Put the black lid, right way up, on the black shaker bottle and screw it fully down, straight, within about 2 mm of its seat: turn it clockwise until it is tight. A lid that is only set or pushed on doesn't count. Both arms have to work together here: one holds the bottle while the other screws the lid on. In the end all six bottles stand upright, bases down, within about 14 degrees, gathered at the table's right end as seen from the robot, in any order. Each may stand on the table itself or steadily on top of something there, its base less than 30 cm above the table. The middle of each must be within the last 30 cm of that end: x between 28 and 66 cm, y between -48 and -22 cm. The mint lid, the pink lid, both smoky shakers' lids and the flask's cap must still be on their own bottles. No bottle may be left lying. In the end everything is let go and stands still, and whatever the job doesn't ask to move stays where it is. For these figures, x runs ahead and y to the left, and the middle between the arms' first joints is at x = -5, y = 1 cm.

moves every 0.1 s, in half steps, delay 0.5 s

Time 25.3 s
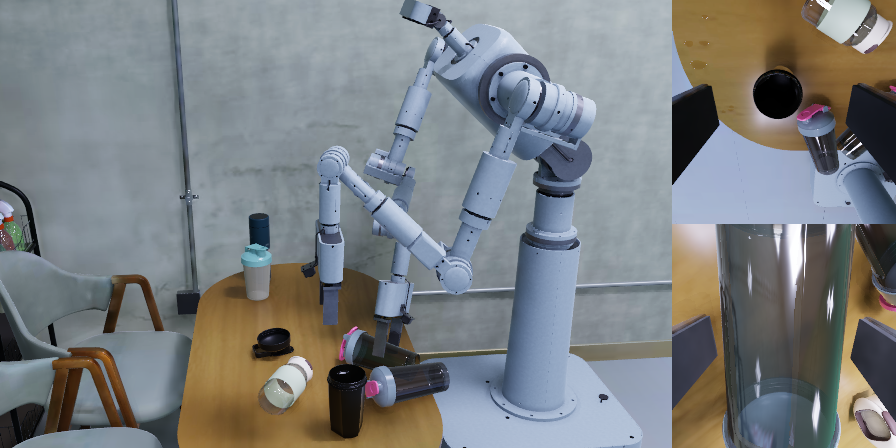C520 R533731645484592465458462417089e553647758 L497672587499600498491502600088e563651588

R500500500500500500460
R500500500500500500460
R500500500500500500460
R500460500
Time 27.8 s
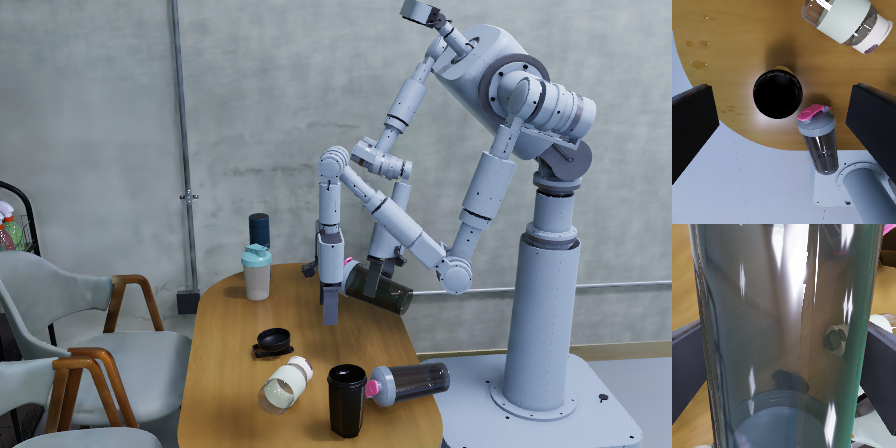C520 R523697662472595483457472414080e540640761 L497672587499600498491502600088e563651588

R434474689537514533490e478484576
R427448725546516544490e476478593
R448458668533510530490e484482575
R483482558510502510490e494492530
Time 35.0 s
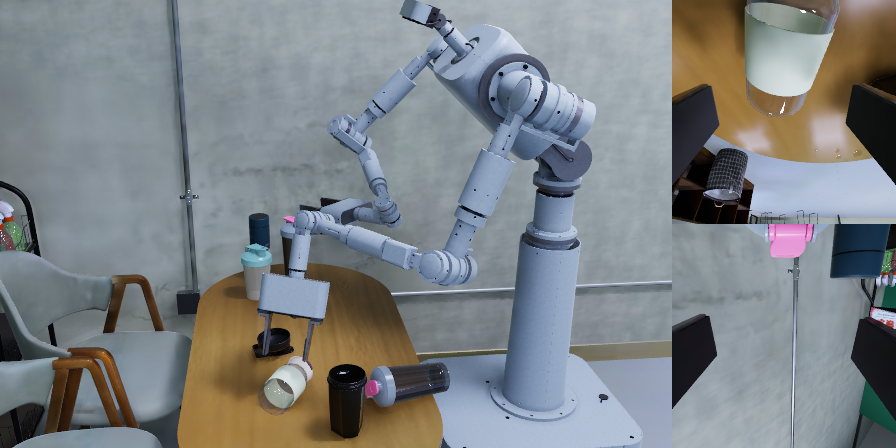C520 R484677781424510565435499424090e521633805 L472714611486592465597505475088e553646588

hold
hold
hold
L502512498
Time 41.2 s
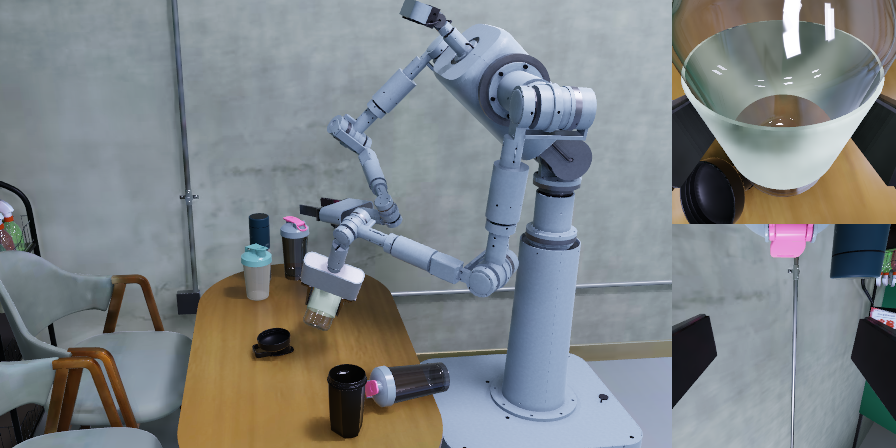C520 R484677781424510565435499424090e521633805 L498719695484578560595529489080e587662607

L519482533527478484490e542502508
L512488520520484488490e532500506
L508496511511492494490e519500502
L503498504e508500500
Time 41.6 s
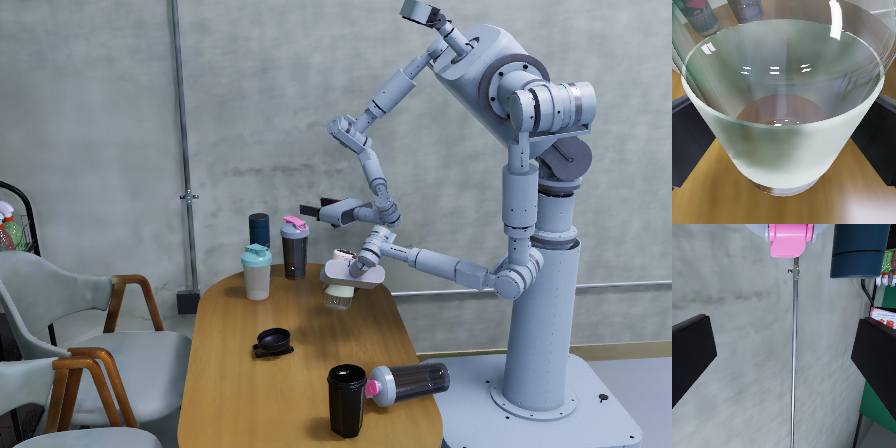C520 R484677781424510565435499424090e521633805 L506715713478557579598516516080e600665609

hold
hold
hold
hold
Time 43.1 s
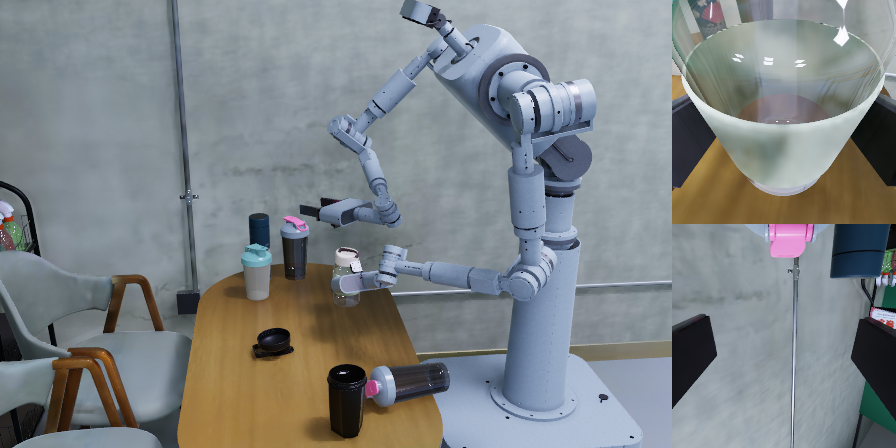C520 R484677781424510565435499424090e521633805 L510718721470542586595500533080e606665609

L500526500
L500528500e478498484
L500528500e476498482
L502520500
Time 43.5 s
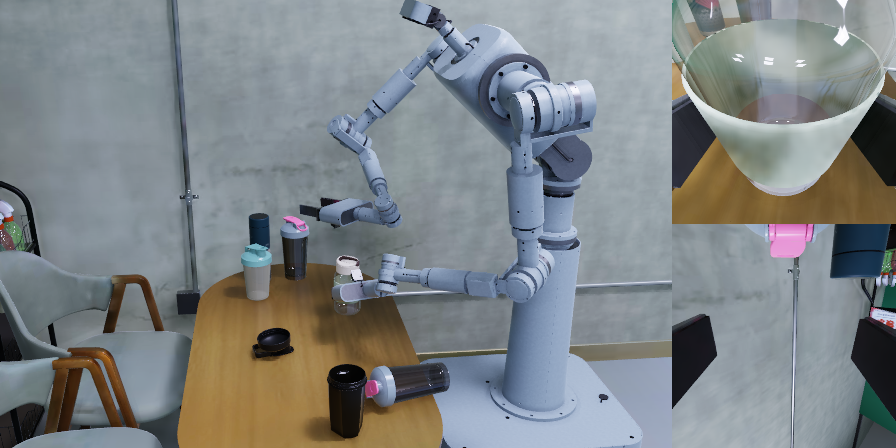C520 R484677781424510565435499424090e521633805 L511724721471543586595500532080e604665607

L500504500500500500514
L500502500500500500509
L500502500500500500506
L500500500
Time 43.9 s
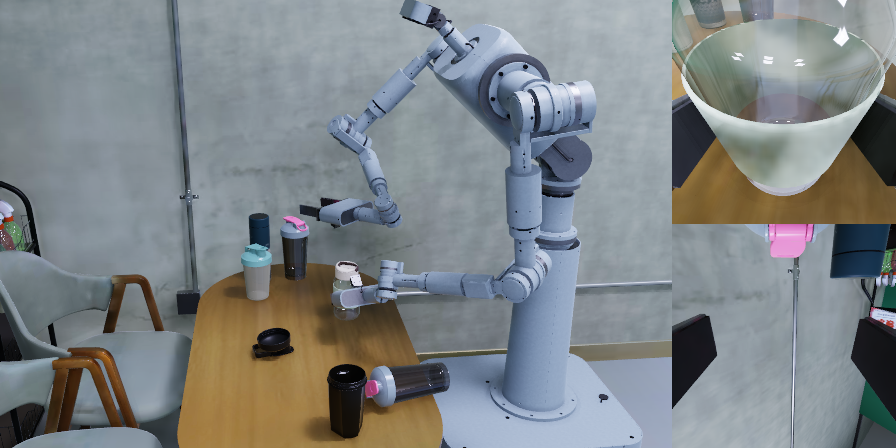C520 R484677781424510565435499424090e521633805 L510728721470542585594499533080e601665607

hold
hold
L509470474
L518440447
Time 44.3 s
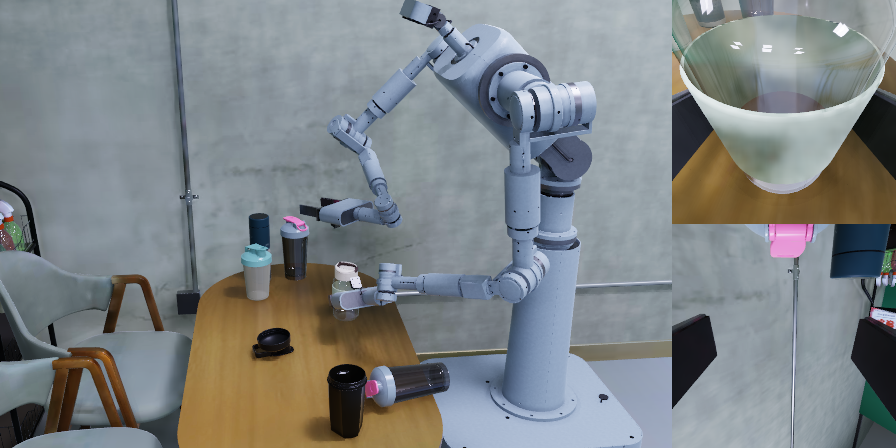C520 R484677781424510565435499424090e521633805 L510729722470542586594499534090e600665606

L521430441
L522434438
L520430439
L522434438
L511460465
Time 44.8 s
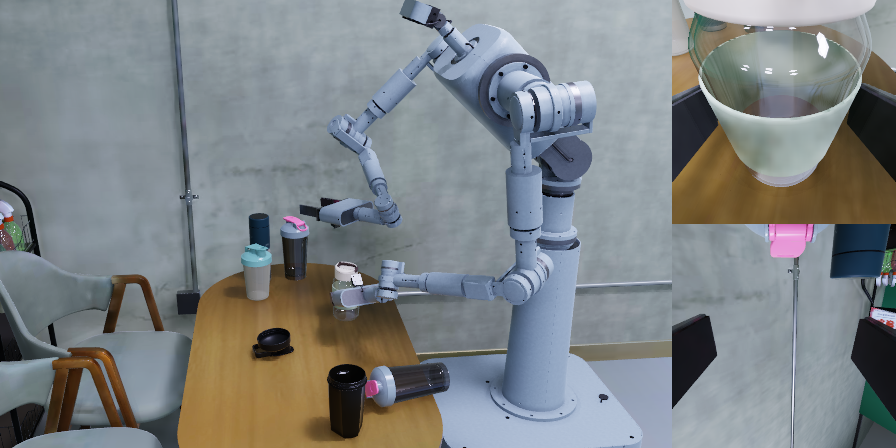C520 R484677781424510565435499424090e521633805 L511724718470542586594499533089e603665603

L504494491
hold
hold
hold
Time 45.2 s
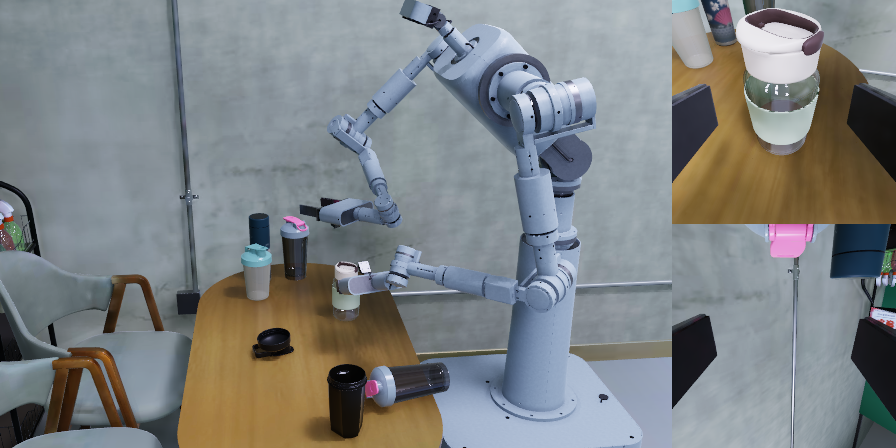C520 R484677781424510565435499424090e521633805 L516709705470542586594499533089e612664593

hold
R497504495500494498500e501500504
R489514476499478496500e503502514
R488528449499458494500e509504525
R496538421500442490500e513506536
R520542398501430485500e517506544
R551540378499420486500e518504549
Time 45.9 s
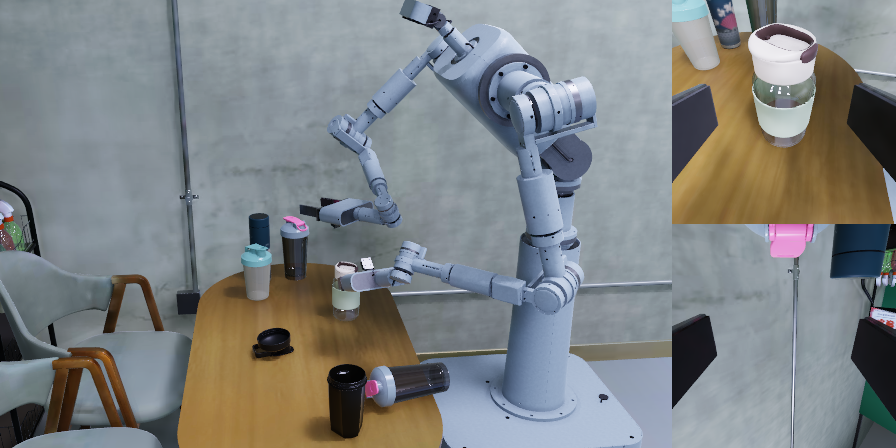C520 R484678781424510564436499424090e521633806 L517706702470542586594500533089e615663589

R587534374501418485500e518504551
R619524380501422485500e520502549
R638512393500428488500e519500545
R638502413500436490500e516498540
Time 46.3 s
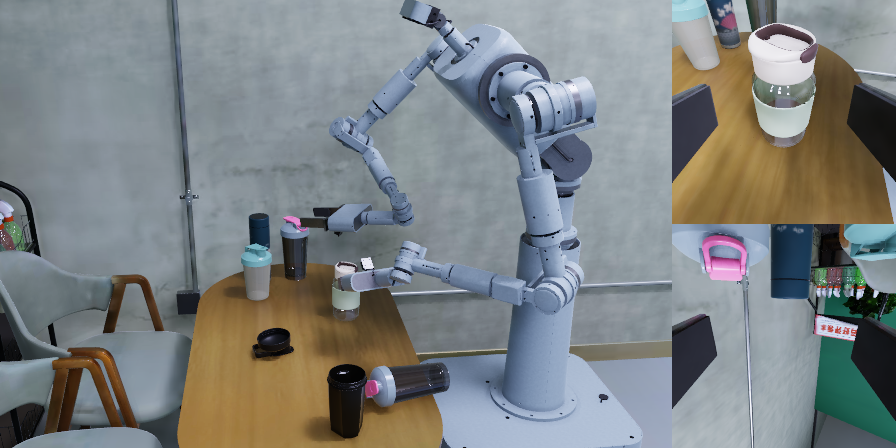C520 R482684767407515533467502406090e523634812 L517706702470542586594500533089e615663589

R615494444500452492500e511496533
R570494472499474494500e506498519
R525498493500492498500e503500505
R504500499
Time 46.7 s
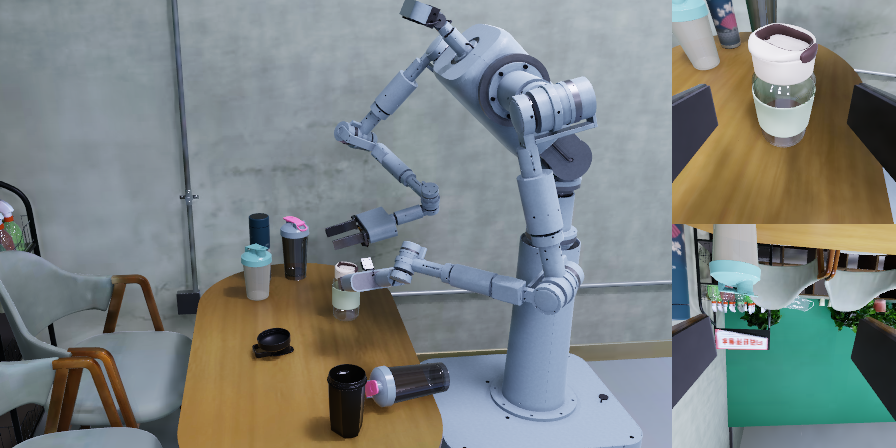C520 R507690736409526467535503406090e527635823 L517706702470542586594500533089e615663589

hold
hold
hold
R504518501e500504492
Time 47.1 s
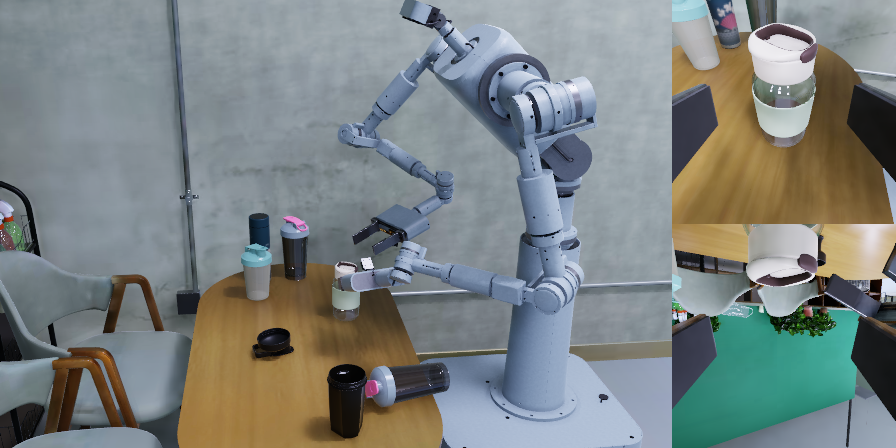C520 R523689728421530447556500417090e529634828 L517706702470542586594500533089e615663589

R513566502501500496500e499514465
R517614503503498495500e500524439
R511628502e502530420
R499612496e505528415
R488582492499500504500e507522425
R486544491497500505500e506514450
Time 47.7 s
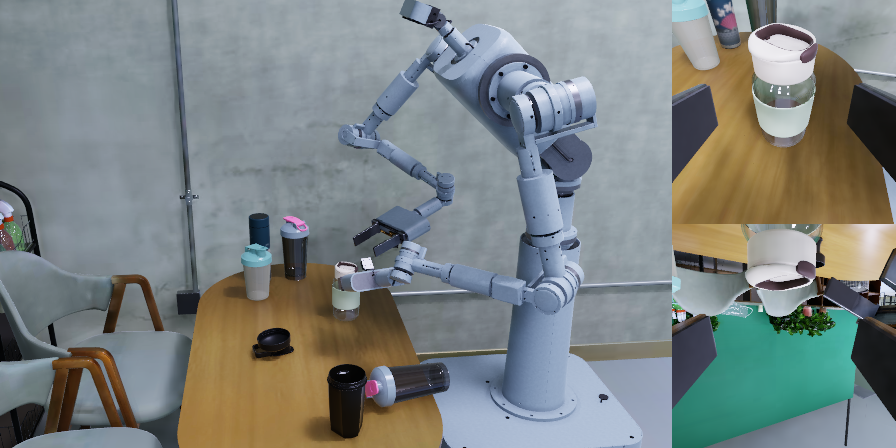C520 R524696728421531447556500417090e530636823 L517706702470542586594500533089e615663589

R494514491e502506479
hold
hold
hold
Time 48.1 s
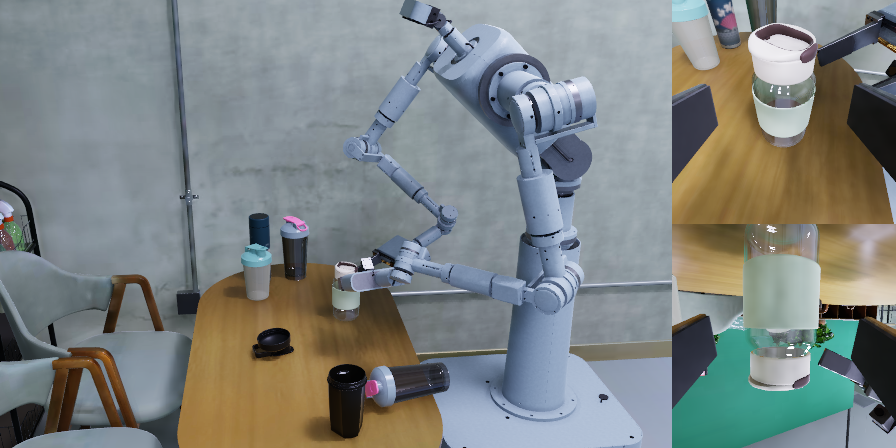C520 R524720729421531447556501417090e530641810 L517706702470542586594500533089e615663589

hold
R489502496
R478506492
R476506491
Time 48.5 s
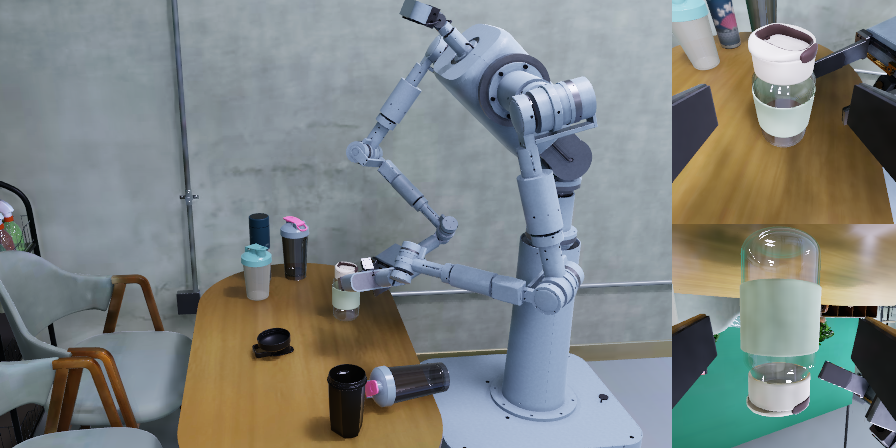C520 R523722728421530446557501418090e530642806 L517706702470542586594500533089e615663589

R480502494
R484504491
R479506486
R476504484
R477504486
R484504489
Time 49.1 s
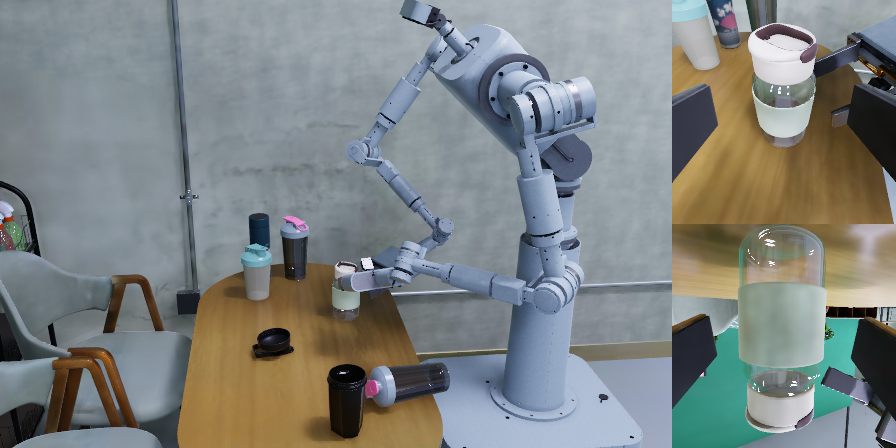C520 R520723726421530446557501418090e529641805 L517706702470542586594500533089e615663589

R484504489
R479504486
R476504484
R476504484
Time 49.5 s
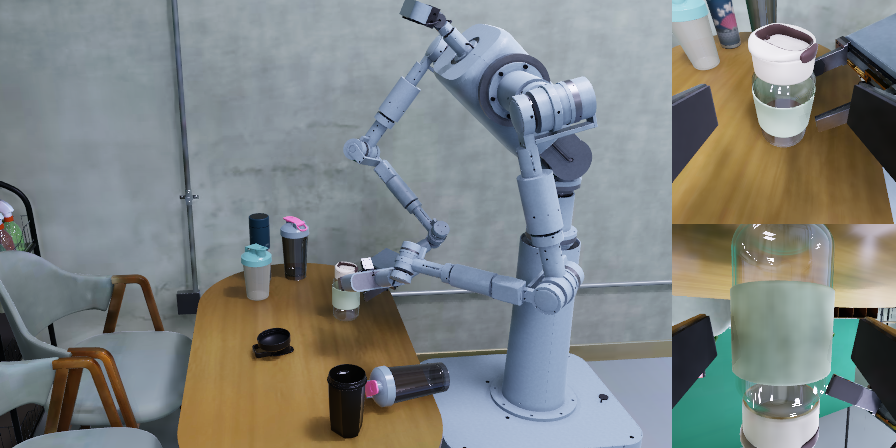C520 R516724724421530446557501418090e528640803 L517706702470542586594500533089e615663589

R482502489
R493500495498502500460
R498500500498502500460
R500502500500500500460
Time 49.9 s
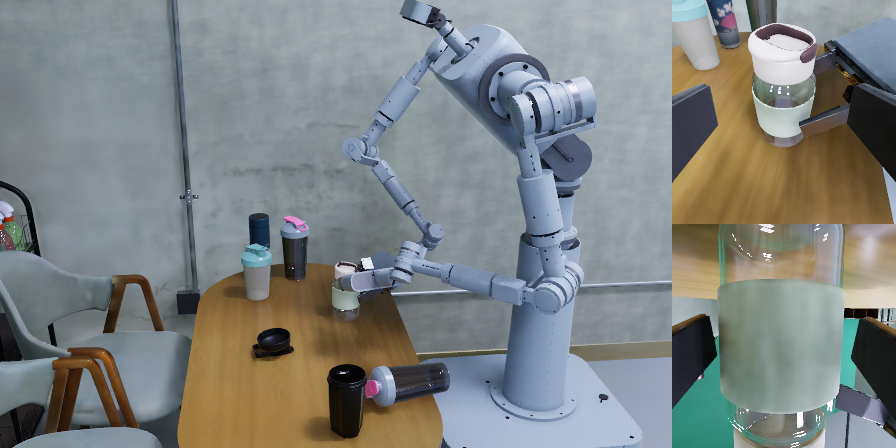C520 R512725721421530446557501418090e527640802 L517706702470542586594500533089e615663589

R500500500500500500460
R500500500500500500460
R500470500
R500440500
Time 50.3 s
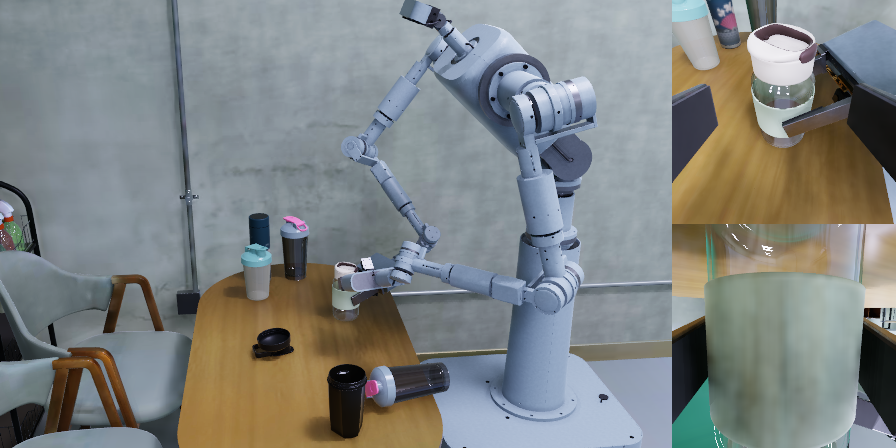C520 R508726719421530446556500417080e527639801 L517706702470542586594500533089e615663589

R494432532
R487432568
R484432581
R486432580
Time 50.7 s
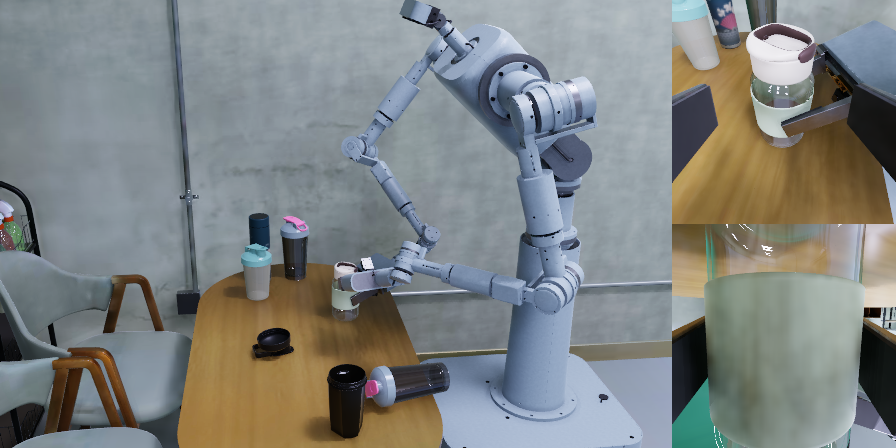C520 R509725719421530447556500417080e526638801 L517706702470542586594500533089e615663589

R489460547
R495490513
hold
hold
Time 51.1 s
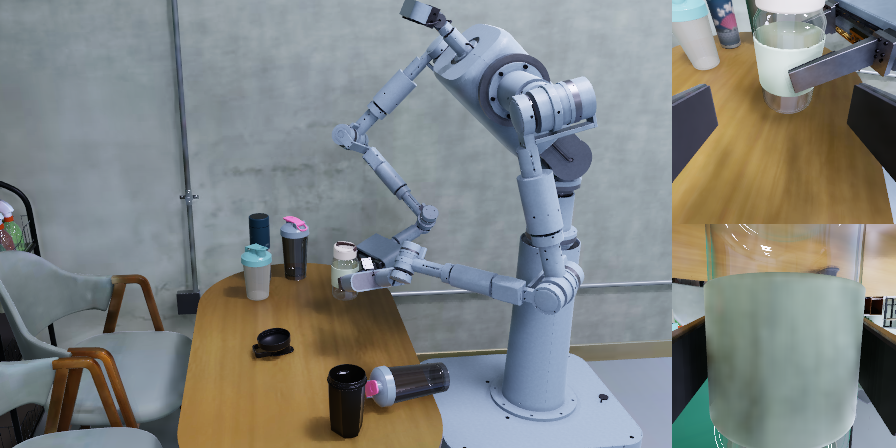C520 R507711728421530446556500417080e518630808 L517706702470542586594500533089e615663589

hold
R485512526500514498490e510510508
R452542595497546496490e537534529
R433568685497580496490e566554552
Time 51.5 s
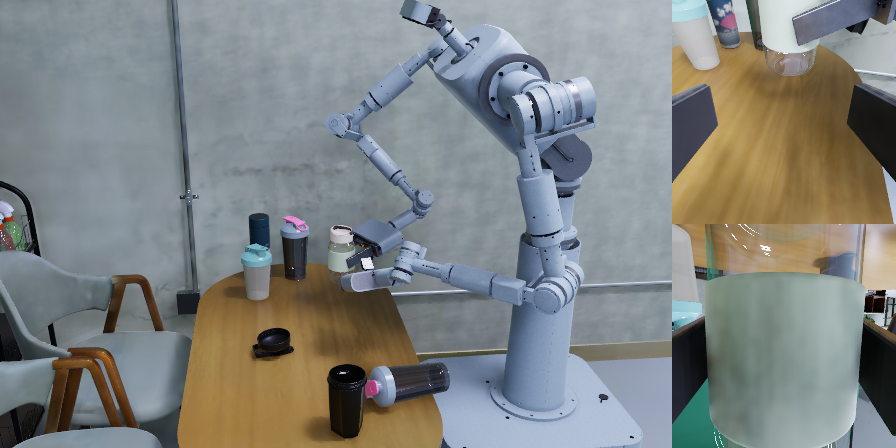C520 R505704736421530447556500417080e514623815 L517706702470542586594500533089e615663589

R456580748502596498490e584560563
R494568746506586501490e581550557
R515540668506556501490e555528538
R512516569502522500490e522510516
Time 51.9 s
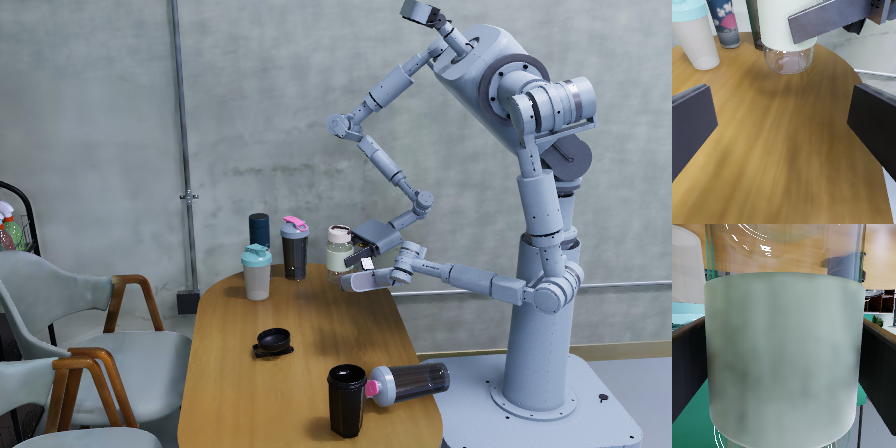C520 R502706741416530454548499412080e517625817 L517706702470542586594500533089e615663589

R502502510
hold
hold
hold
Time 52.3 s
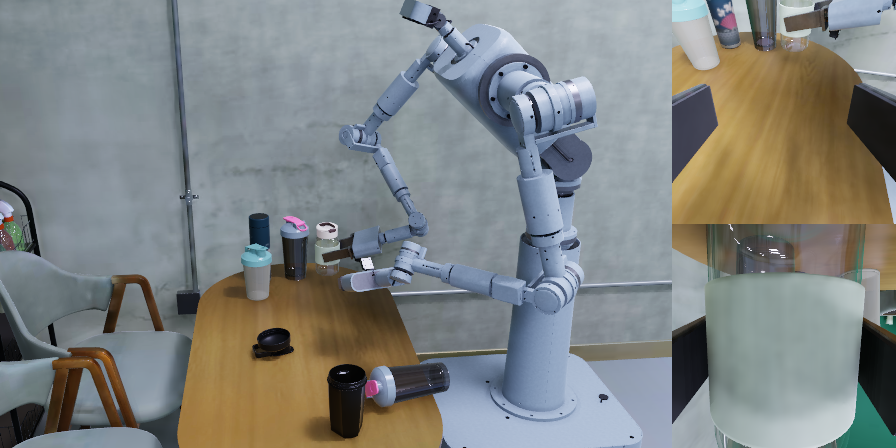C520 R495720788406531512487500401080e531636828 L517706702470542586594500533089e615663589

R500512500
R500524500
R500528500
R500524500
R500510500502500500514
R500502500502498500509
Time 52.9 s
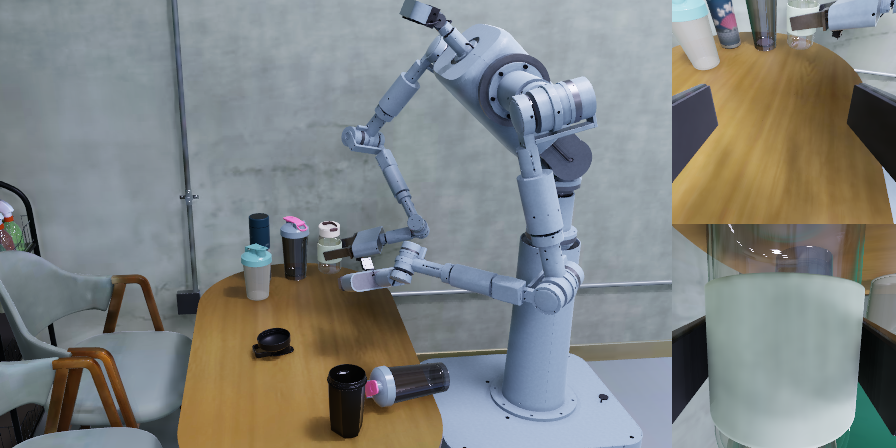C520 R496721793406531518481500402080e534637829 L517706702470542586594500533089e615663589

R500500500500500500506
hold
hold
hold
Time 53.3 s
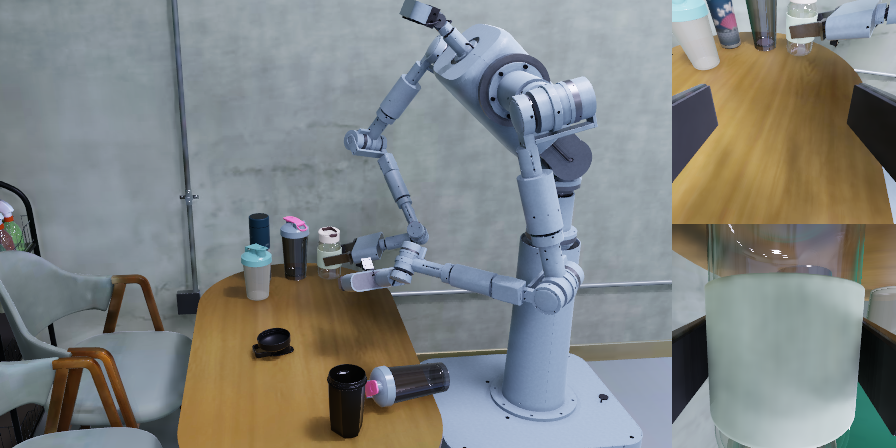C520 R496726793406530518481500402081e535639828 L517706702470542586594500533089e615663589

R527474494
R555446489
R561438488
R561438488
R562440485
R561438488
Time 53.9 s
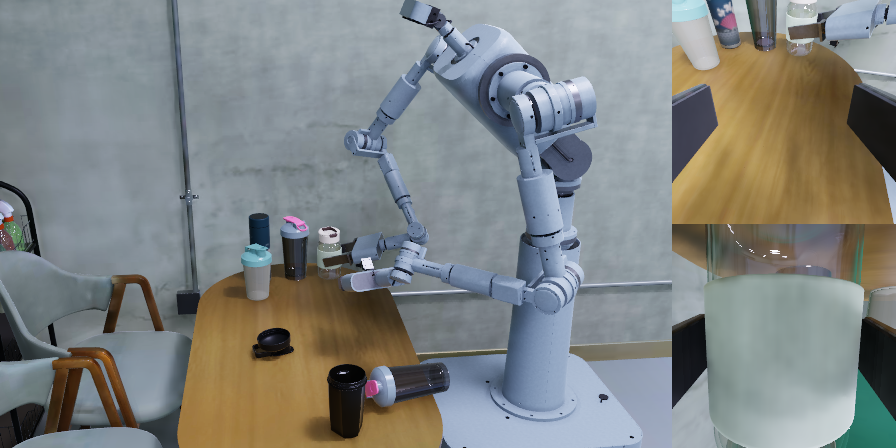C520 R497725793406530518481501402090e535639828 L517706702470542586594500533089e615663589

R535466491
R507496496
hold
hold
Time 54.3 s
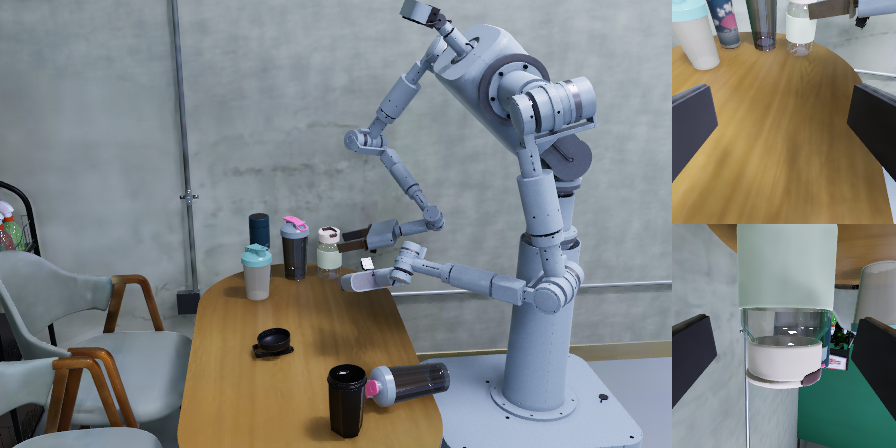C520 R509711791406529519481501402090e535639829 L517706702470542586594500533089e615663589

hold
L504502497496506503500e490500492
L522510489489522508500e470496471
L544520473478542515500e446490446
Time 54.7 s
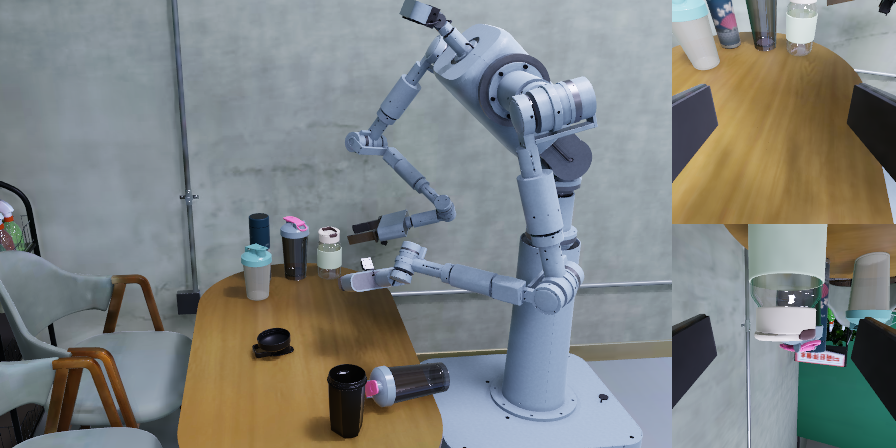C520 R516705789406530518481500402090e536639828 L517706702470542586594500533089e614663589

L558530445469558520500e424480426
L565536409464570524500e410466408
L570536372462580524500e402452399
L566530330461586520500e399436394
L556518299462582514500e403422395
L547500287465578509500e419414402
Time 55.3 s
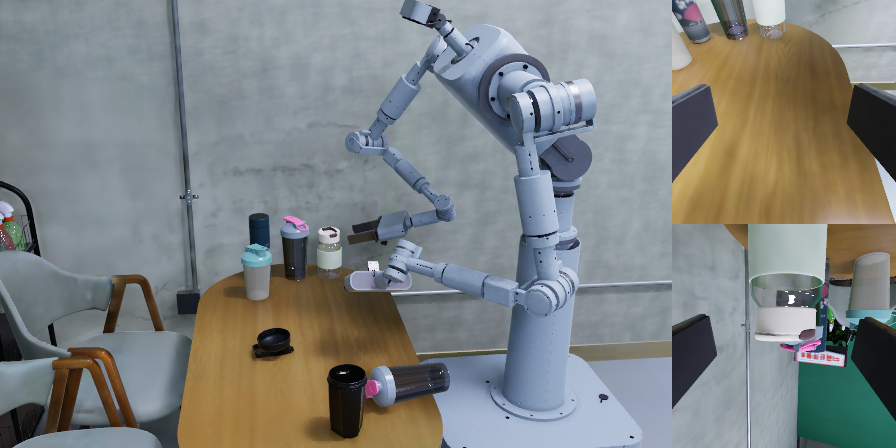C520 R516705789406530518481500402090e536639828 L525710697487551585599509510089e606661581

L537482287468570502500e432412414
L522470316475554497500e450422433
L516468358481540496500e465438450
L508476417489522498500e482462471
